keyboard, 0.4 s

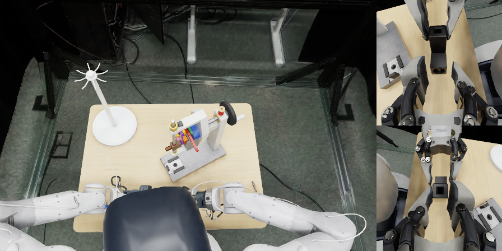R -45 1096 233, -93 36 5, -1 -17 98, 23. L -82 1126 238, 92 40 6, -1 18 -98, 38. Camera 1255, 2 90 44, 100 -2 0

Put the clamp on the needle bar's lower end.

R> x23 L> x38
